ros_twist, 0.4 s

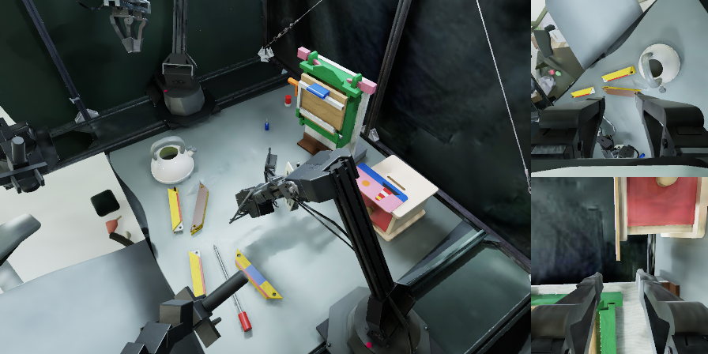R 134 -131 113, 98 -20 -4, -3 2 -100, 30. L -151 293 366, -34 -35 -88, 58 66 -48, 30. Camera -311 -529 794, 35 55 -76, 84 -55 -1

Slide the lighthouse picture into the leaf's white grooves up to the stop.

right_twist: {linear: {x: 0.035, y: -0.006, z: -0.002}, angular: {x: -0.01, y: -0.01, z: 0.02}}
right_gripper: {position: 0.029}
left_twist: {linear: {x: 0.000, y: 0.000, z: 0.000}, angular: {x: 0.00, y: 0.00, z: 0.00}}
left_gripper: {position: 0.030}
